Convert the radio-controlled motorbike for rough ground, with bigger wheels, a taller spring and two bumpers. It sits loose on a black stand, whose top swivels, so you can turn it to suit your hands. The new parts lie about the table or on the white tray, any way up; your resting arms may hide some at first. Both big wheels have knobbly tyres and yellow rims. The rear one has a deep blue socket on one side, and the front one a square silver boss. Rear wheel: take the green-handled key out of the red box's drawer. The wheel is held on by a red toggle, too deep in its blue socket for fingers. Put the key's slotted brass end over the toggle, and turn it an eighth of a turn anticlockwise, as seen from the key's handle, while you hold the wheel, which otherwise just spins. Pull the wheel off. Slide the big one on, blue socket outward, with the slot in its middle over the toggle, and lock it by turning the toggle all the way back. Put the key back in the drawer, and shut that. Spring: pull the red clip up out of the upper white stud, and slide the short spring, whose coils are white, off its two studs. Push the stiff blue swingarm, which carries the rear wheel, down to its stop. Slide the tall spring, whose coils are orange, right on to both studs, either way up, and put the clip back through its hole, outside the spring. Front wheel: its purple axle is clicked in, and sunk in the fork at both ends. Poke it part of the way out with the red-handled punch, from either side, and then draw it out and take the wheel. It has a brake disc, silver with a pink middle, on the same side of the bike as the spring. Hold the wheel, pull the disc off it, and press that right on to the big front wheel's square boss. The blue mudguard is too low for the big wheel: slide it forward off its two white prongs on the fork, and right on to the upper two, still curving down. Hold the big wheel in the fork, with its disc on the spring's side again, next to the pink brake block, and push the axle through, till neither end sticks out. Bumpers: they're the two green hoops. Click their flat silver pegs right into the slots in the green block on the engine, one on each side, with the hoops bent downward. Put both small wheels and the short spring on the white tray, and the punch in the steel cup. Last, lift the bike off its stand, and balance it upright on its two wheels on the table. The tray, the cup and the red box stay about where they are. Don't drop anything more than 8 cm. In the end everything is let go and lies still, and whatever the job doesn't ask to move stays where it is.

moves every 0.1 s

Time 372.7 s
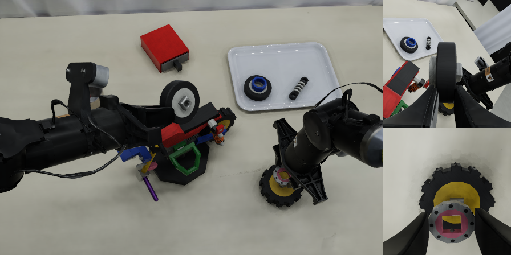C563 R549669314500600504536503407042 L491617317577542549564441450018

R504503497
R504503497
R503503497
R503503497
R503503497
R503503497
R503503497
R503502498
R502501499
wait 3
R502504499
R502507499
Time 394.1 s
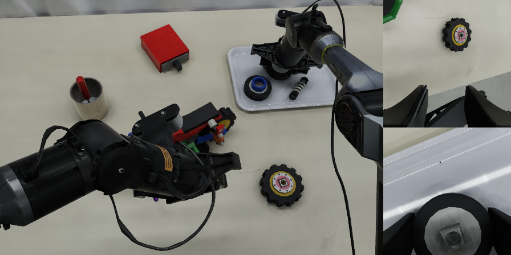C563 R557681391506594533598501479065 L509634296556581515582443507038

R506499501500501500520
R506499501500501500520
R506499502500501499516
R506498501
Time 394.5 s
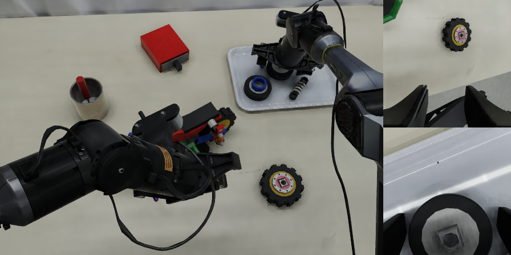C563 R557682391507594532598500479084 L509634296556581515582443507038

R505497502
R505496502
R505496502
R504482499
R503467496
R498459486499502501500
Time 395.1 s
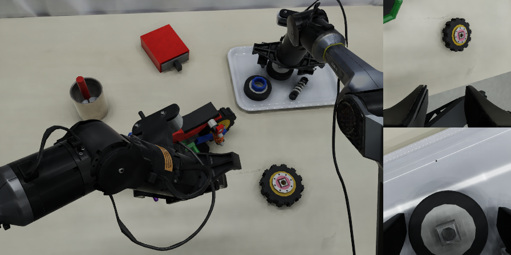C563 R557679390507595532598500478084 L509634296556581515582443507038

R493456478498502502500
R487467468497503503506
R484480460495503504506
R482488457494504504500
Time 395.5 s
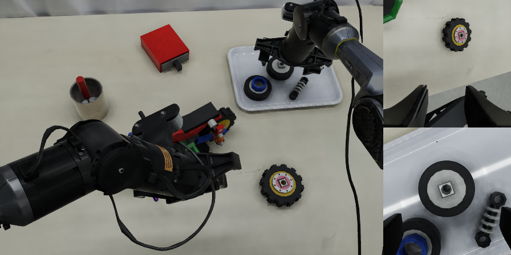C563 R555669381505596529597502476090 L509634296556581515582443507038

R483490457494504504500
R485489458494504504500
R486489458495504503500
R488490457495505503507
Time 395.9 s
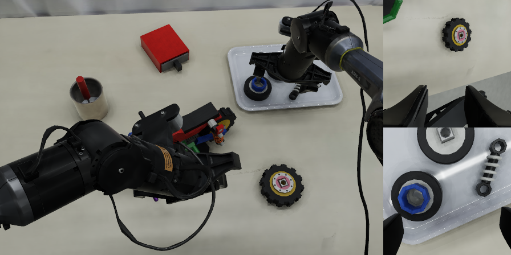C563 R550666367503598522596503473091 L509634296556581515582443507038

R489491455495505503507
R491492456495505503500
R492493457495504503500
R493494457495504503500
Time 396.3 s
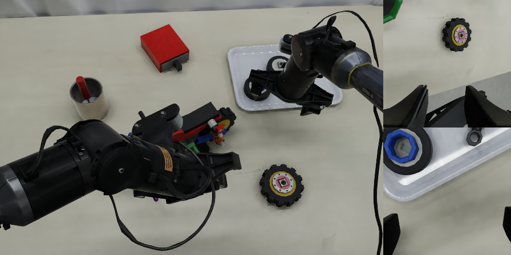C563 R548665352502599516595503468096 L509634296556581515582443507038

R494495457495504502500
R495496456496505502500
R496497455496505502500
R497497456496505502500
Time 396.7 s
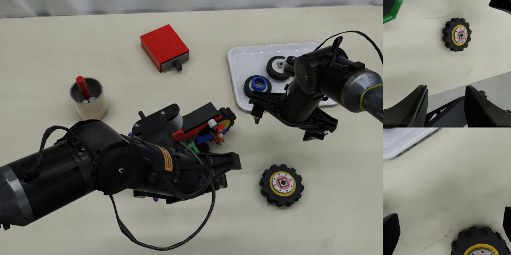C563 R548664337501600510593502464096 L509634296556581515582443507038

R498498457496504502500
R499499457496504502500
R500500457496505501500
R500500472497504501500
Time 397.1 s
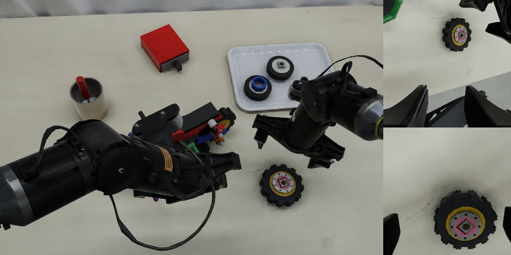C563 R548665323501600504592501461096 L509634296556581515582443507038

R501502476498503501500
R501503478498503501500
R501505477498503501500
R501504480498503501500
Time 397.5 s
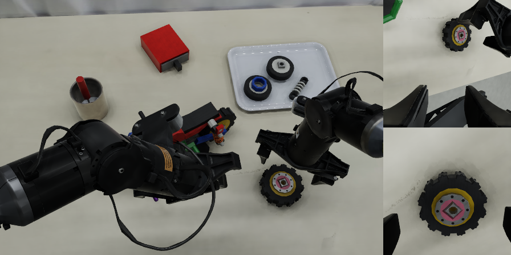C563 R550666315501600501591500459096 L509634296556581515582443507038

R500506488
R499507494
R498508498
R499508499
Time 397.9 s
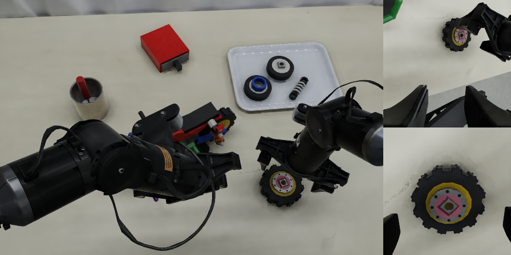C563 R550668313500600502591500458096 L509634296556581515582443507038

R499509499
R500510498
R500510497
R500507497
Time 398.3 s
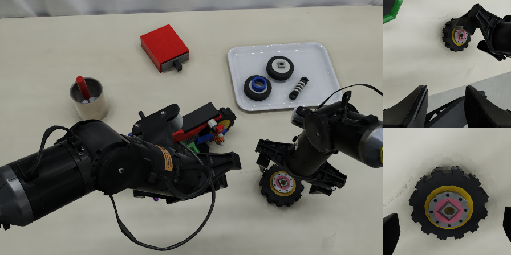C563 R550671313500600502591501458096 L509634296556581515582443507038

R499504498
R499502498
R499502498
R500502498
R500502498
R500502498
R500502498
R500502498
hold
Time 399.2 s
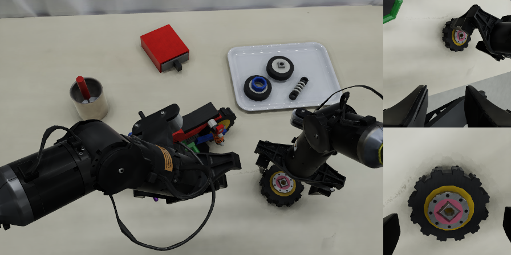C563 R550672313500600502591501458096 L509634296556581515582443507038

hold
hold
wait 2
R499507500
R499514500
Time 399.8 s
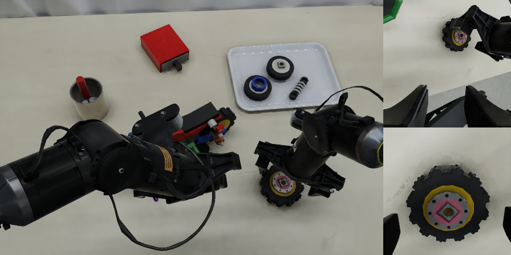C563 R550673313500600501590500457096 L509634296556581515582443507038

R498518500
R498517501
R498513502
R499511502
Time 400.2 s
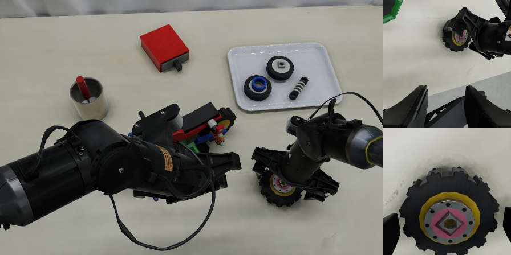C563 R549678312500600501590500457096 L509634296556581515582443507038

R499509502
R499509501
R499508501
R499508501
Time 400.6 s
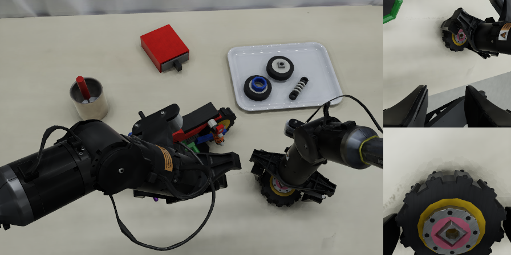C563 R549682313500600501590500457096 L509634296556581515582443507038

R500508501
R500505501501500500460
R500503501501500500460
R500501501501500500460
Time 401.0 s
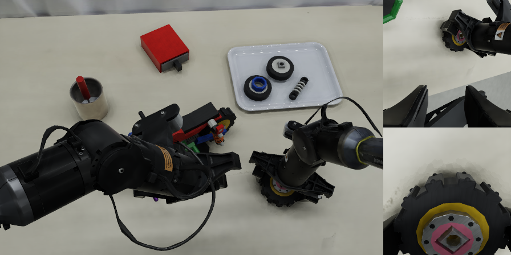C563 R549683313500600501590500457087 L509634296556581515582443507038

R499501500501500500460
R499501500501500500460
hold
hold
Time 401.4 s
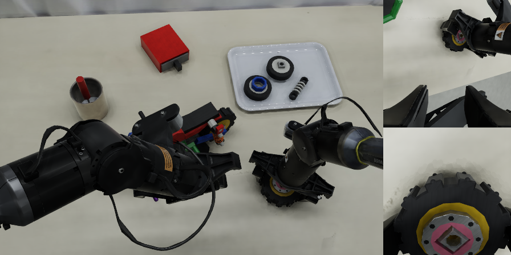C563 R549683313500600501590500456087 L509634296556581515582443507038

hold
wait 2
R500486500 L496501501506498498500
R499471500 L492503503513496495500
R500472500 L493503503512496494500
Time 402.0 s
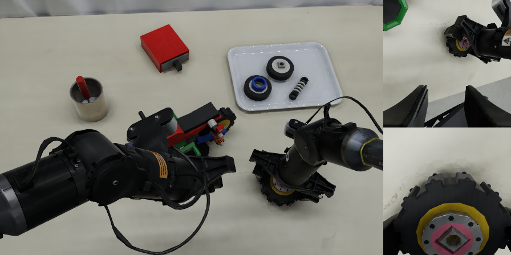C563 R549680312500600502590501457087 L507636297556580522581442505038

R496465501504500502490 L494499501513497491500
R492459503508501504490 L493496499515498489500
R492465504508501504490 L495495498513499491500
R485466501510504506490 L495493496513500490500
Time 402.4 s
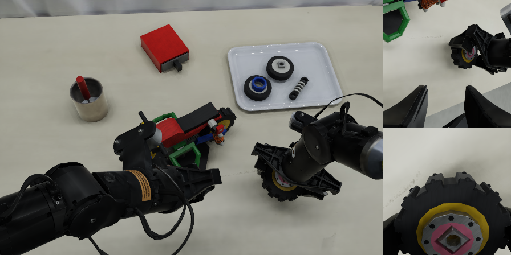C563 R546670312496600508590507456087 L504637297561571534576435499038

R477466499512506508490 L494492493513501488500
R479470498511506508490 L495493493512501489500
R477472493509507510490 L495492491512502488500
R474471492510507511490 L495490487512503487500
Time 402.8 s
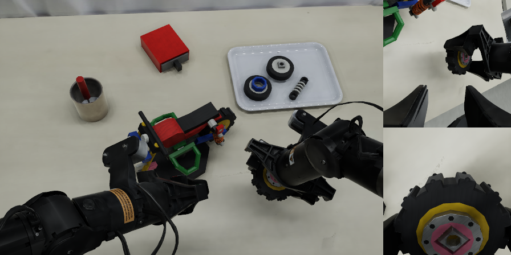C563 R539662310488598518585519451087 L502636294569560541569428490038

R475473494510506511490 L495490488511503488500
R474472492509507513490 L494490485510505487500
R473472489508507515490 L493489481510506486500
R475474490507506513490 L494490481508506487500
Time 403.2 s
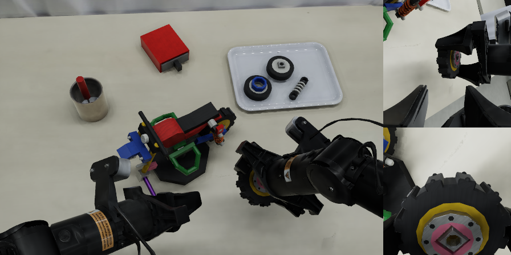C563 R530655305477594526577534447087 L500634289577547544560422479038

R475474488505506515490 L498491483508507488500
R477474488504505515490 L500492486506506489500
R478475488504504514490 L502493486505505490500
R484481492503504511490 L501493489504504493500
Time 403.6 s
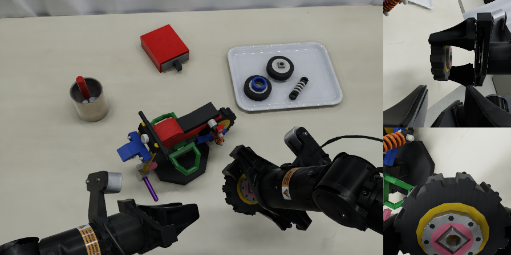C563 R523649300466589530568546443087 L500633285583537542551419471038

R487483493502503510490 L504495495503502495500
R489484494502502509490 L506497500502501497500
R489484494502501508490 L507499501502501497500
R490485495502502508490 L507501501
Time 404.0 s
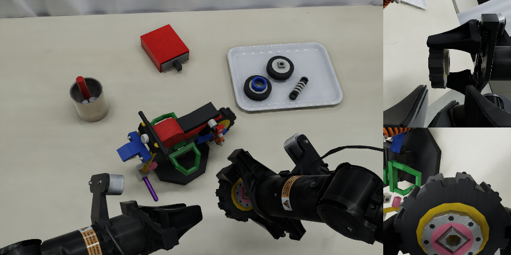C563 R520646297460586530563550441087 L501633285584534542548418469038

R492486496502502507490 L507500501
R493486497502501506490 L506500501
R493486498502501506490 L507499501
R493486498503501506490 L507498501
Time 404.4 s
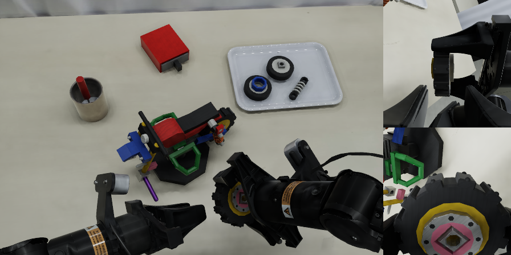C563 R518645294456585530559552439087 L503634286584534542548418469038

R493487499503501506490 L506497501
R495488501503500504490 L505497500
R497490503503499503490 L503497500
R498491503503499502490 L503497500
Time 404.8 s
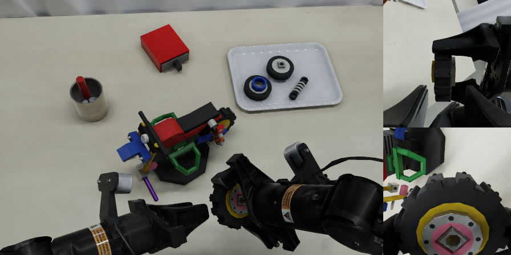C563 R517644293455584530558553438087 L503634286584534542548418469038

R498490503503499502490 L502497500
R498490503503499502490 L502497500
R498491503503499502490 L502497500
R498491503503499502490 L502497500
R498490503503499502490 L502497500
R498490503503499503490 L502497500
R498491503503499502490 L501498499
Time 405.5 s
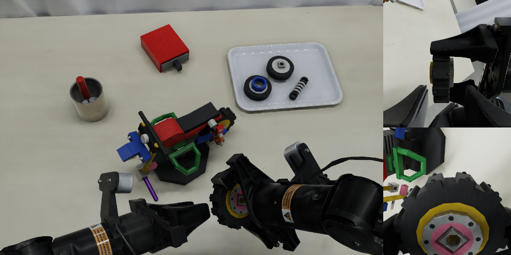C563 R517644293455584530557554438087 L504634286585533542547418469038

R498491503503499502490
R498491503503499502490
R498491503503499502490
R498491503503499502490
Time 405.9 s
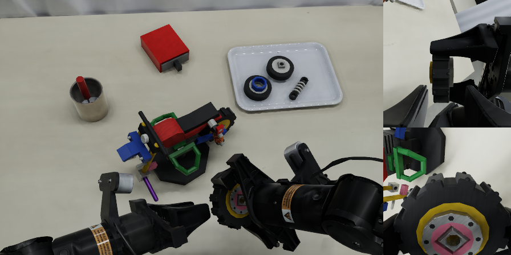C563 R517644293454584531557554438087 L504634286585533542547418468038

R498491503503499502490
R498492503503500502490
R498493503
R498495503
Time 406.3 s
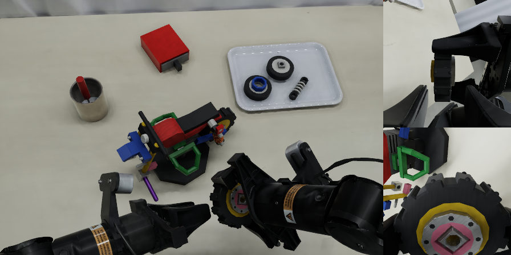C563 R517643293454583532557555439087 L504634286585533542547418468038

R499496502
R498496502
R498496502
R499496502
R499496502
R498496502 L503504501499500499500
R499497502 L507508501498499497500
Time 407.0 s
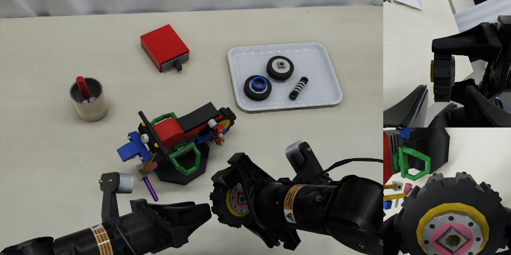C563 R517642294454583532557556440087 L505634286585532542546417468038

R499496502 L511510504
R499496502 L512510505
R499497502 L510508505
R499497502 L510504504
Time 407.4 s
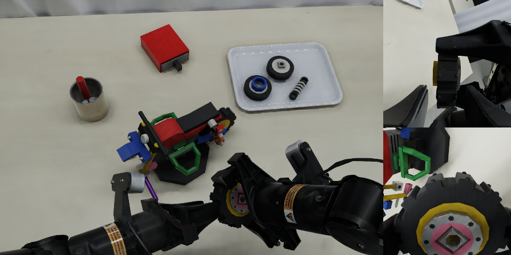C563 R517642294453583532557556440087 L508637288585531542545416470038

R499497502 L509503504
R498497502 L509503504
R498497502 L509503504
R499497502 L506502503
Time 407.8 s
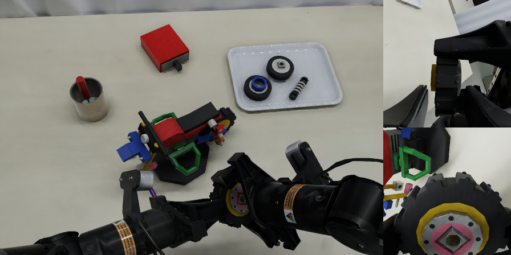C563 R517642294453582532557556440087 L511637289585531542545416470038

R499497502 L506502503
R499497502 L507503503
R499497501 L505502503500500500462
R499497501 L503501502500500500462
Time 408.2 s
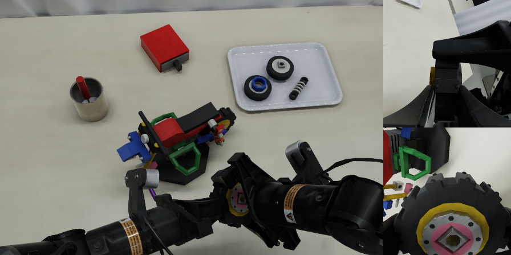C563 R517642294453582532557556440087 L512638290586531542545416470022

R499497501 L501501501500500500478
R499497502 L501501501500500500479
R499497502 L501501501500500500479
R499497501 L501501501500500500479
R498497501
R499497501
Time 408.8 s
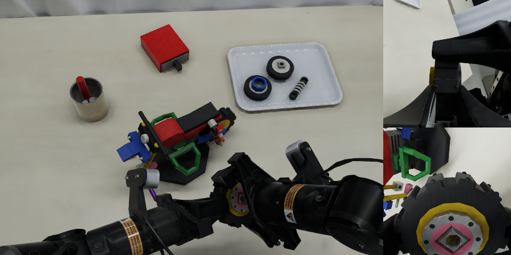C563 R517642294454582532557556440087 L513638290586530542545416469021

R499497501
R498497501
R498497501
R498497501
R498497501
R498497501
R498497501
R498497501
R498497501
R498497501
R498497501
R498497501500500501514
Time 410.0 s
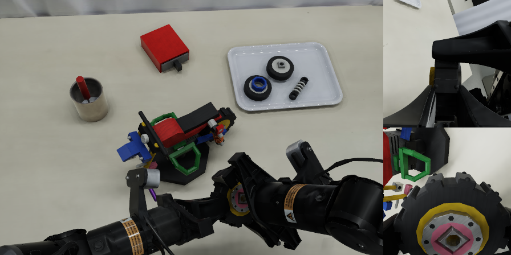C563 R517642294454583532557556440088 L513638290586530542545416469021

R498497501500500501513
R498497501500500501511
hold
R501502499
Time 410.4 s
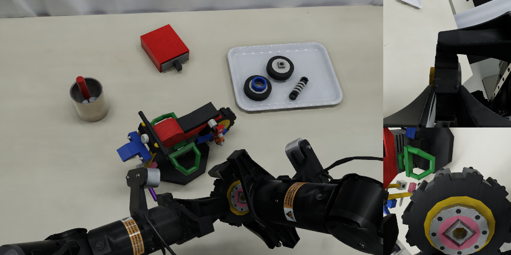C563 R517641294453582533557557440099 L513638290585531542545416470021

R501502499
R501502499
R501502499
R506493495 L486493503505499500490
R512484492 L473486507509498499490
R516480489 L465483509512498499490
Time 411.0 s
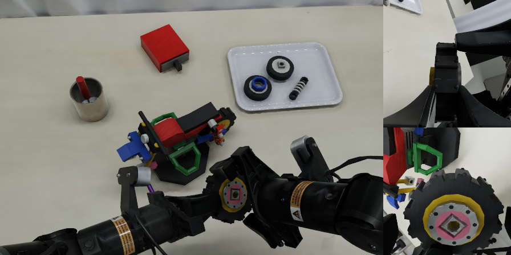C563 R517636294449579534554560441099 L508636291585529545546418466021

R514487487499497496496 L464481515515497499490
R509494487500494496500 L465480519518496500490
R506499489500494496500 L474483515516497500490
R492510491502489497487 L473482516518497501490
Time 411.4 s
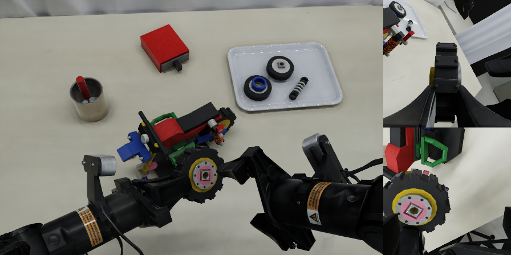C563 R518631291447578533556562445093 L497632297582524552550426456021

R479518493505484497487 L470481517520496502490
R469525494509480498482 L467481519522495504490
R466531495510479499488 L467482517523495506490
R468535495512479498482 L467484515523495508490
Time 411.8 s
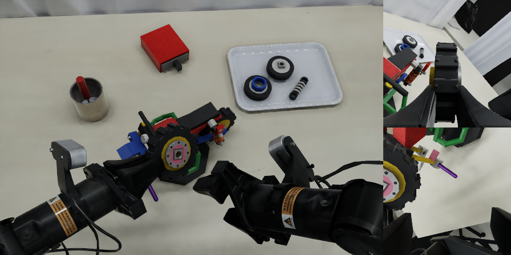C563 R507635290438573530563568464069 L486628304577517562558441444021

R470535495513480499487 L468485513522495509490
R473535496515482498482 L469488511521495510490
R477536498517483498488 L470489509521495510490
R482536498519485497482 L470491507520495512490
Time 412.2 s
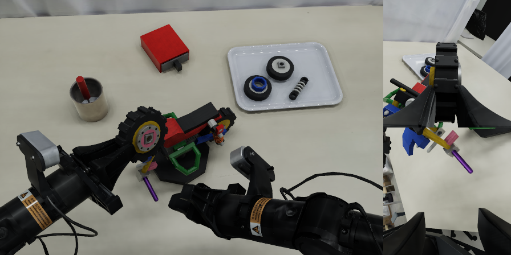C563 R496642289430565529565575489045 L475626308570513570569464438021

R486536500521485495487 L471492506519495513490
R491535500521488494492 L472495505518495514490
R495533501522490493500 L472497503517495515490
R501532503522492492500 L473499502515495516490
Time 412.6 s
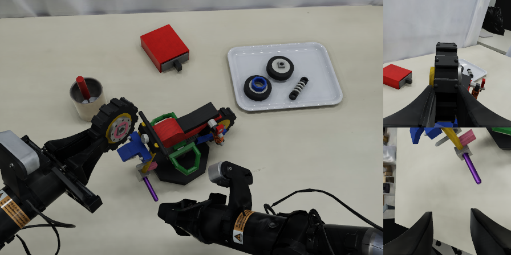C563 R491650290427558535566574516034 L464625311562513577578490439021

R504531505523493491500 L474501501514495517490
R506527503520494491500 L475505500512495518490
R508524502516495491500 L475508499511496519490
R509521501513496491500 L475513498508496520490
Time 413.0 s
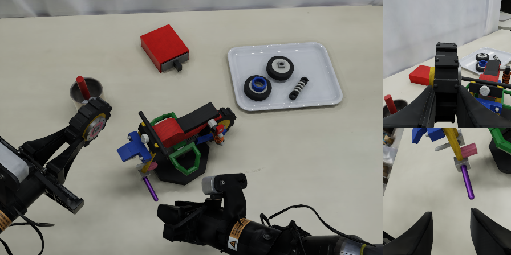C563 R491654292427552544567565536034 L454628312553517583582515444021

R510521501512496491500 L475516497506497521490
R508523503513496491500 L476523496502499521490
R507525505513496490500 L476529495499500521490
R501525507509497492500 L481535492494504517490
